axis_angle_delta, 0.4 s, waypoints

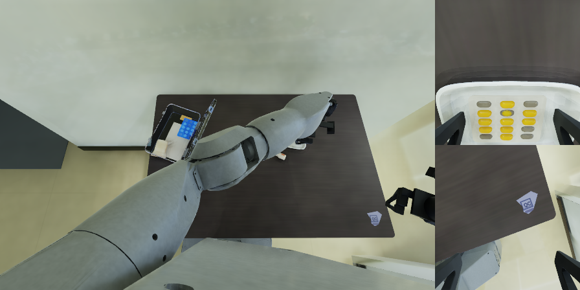R 279 -448 205, 9 -2 -100, -25 -97 0, 89. L 568 -215 22, 0 0 -100, -100 5 0, 84. Base. Head 8 69. Camera 153 67 826, 37 5 -93, 13 -99 0

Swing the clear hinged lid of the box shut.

right position: 0.0 0.0 0.0; rotation: -0.77 -0.57 0.29 0.1
left position: -0.9 -1.4 3.2; rotation: -0.96 0.20 -0.18 3.8; gripper: 8.5
base: 0.0 0.0 0.0
